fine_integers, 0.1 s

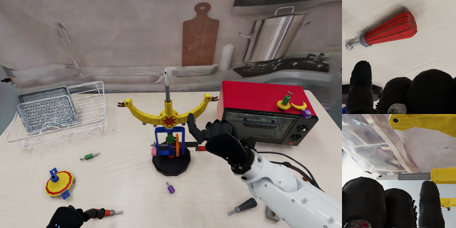R 455 -92 286, 88 38 -28, -2 -56 -83, 58, tips -28 -117 198, -19 -198 197, -4 -127 90, 6 -125 86, 10 -127 69. L 237 239 64, -3 -40 -92, 100 -1 -3, 43, tips -35 132 191, -28 181 186, -11 134 94, -1 132 80, 10 126 67. Camera 95 -10 697, 69 2 -72, 0 -100 -3
45544,-9150,28578,-19291,6292,-11302,5804,-2794,-11658,19790,-1906,-19803,19686,-375,-12697,9027,641,-12533,8586,1033,-12659,6943,23684,23870,6390,20118,20002,-4469,4272,-3535,13202,19119,-2815,18108,18597,-1100,13397,9443,-130,13173,7956,991,12555,6699

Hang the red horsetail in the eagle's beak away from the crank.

45543,-9159,28572,-19293,6291,-11290,6032,-2785,-11651,19792,-1895,-19792,19685,-384,-12699,9018,633,-12535,8578,1033,-12659,6943,23395,24049,5988,20215,20091,-4346,4159,-3536,13197,19121,-2817,18110,18597,-1100,13397,9442,-143,13181,7939,990,12556,6698
